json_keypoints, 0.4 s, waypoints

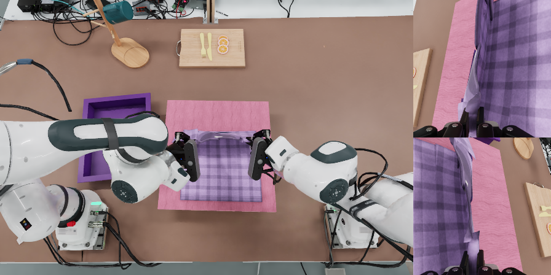R 204 -121 224, 60 41 -68, 78 -11 61, 12. L 203 82 210, 59 -40 -70, -79 -10 -60, 12. Camera -87 23 1038, 35 1 -94, -1 -100 -1
{"right": {"points": [132.4, -170.6, 305.7, 192.0, -119.1, 213.8, 216.7, -122.7, 233.3]}, "left": {"points": [132.3, 129.8, 294.9, 190.3, 80.6, 200.8, 215.3, 83.7, 219.9]}}

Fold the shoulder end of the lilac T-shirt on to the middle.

{"right": {"points": [134.0, -170.4, 306.3, 199.1, -117.8, 219.8, 214.6, -120.0, 232.3]}, "left": {"points": [132.9, 128.7, 304.7, 197.9, 76.7, 217.7, 213.4, 78.9, 230.3]}}
